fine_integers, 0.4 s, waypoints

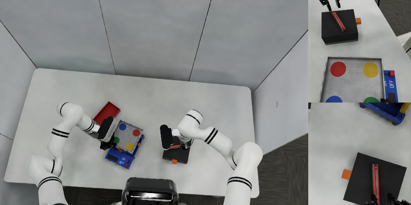R 340 -135 119, 0 1 -100, 98 18 1, 25. L 311 171 139, -14 -38 -91, -93 36 0, 2. Camera 53 -22 1323, 37 2 -93, 6 -100 0
33982,-13453,11901,20101,24142,116,2502,31095,17111,13864,15778,-22871,3334,249

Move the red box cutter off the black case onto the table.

33787,-12354,8463,20067,24155,108,2355,28500,22603,13369,17691,-21692,3637,0
